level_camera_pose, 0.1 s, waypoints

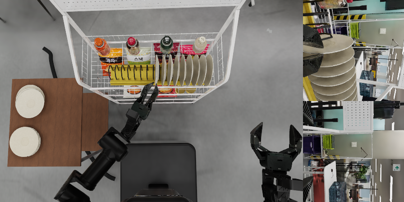R 400 733 10, 9 1 100, 100 0 -9, 94. L -24 984 171, 45 17 88, 89 -8 -44, 11. Camera 1097, -4 99 10, 100 4 0
R600683252509501600600500491094 L494746293545517588589492456011

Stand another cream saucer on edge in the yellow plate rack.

R600683253508501600600500492094 L493746290544518588590492456015
